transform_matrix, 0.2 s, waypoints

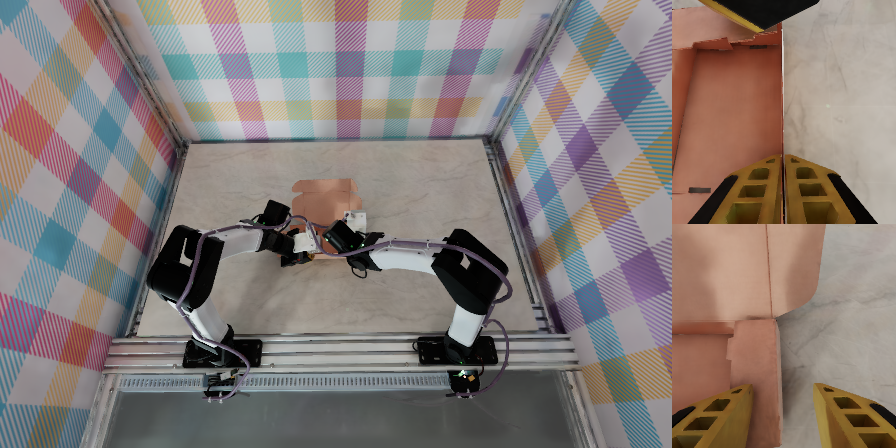R 307 -48 62, 65 0 -76, 2 -100 2, 41. L 272 82 33, 5 -63 -77, -100 -2 -5, 1. Camera -162 0 963, 50 0 -86, -1 -100 -1
right matrix: 0.756 0.022 0.654 0.307 0.026 -1.000 0.003 -0.048 0.653 0.015 -0.757 0.062; gripper: 0.041
left matrix: -0.010 -0.999 0.050 0.272 -0.773 -0.024 -0.634 0.082 0.634 -0.045 -0.772 0.033; gripper: 0.001

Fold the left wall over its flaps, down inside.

right matrix: 0.756 0.013 0.654 0.310 0.020 -1.000 -0.003 -0.045 0.654 0.015 -0.757 0.043; gripper: 0.033
left matrix: -0.009 -1.000 0.022 0.263 -0.763 -0.007 -0.646 0.081 0.646 -0.023 -0.763 0.032; gripper: 0.000
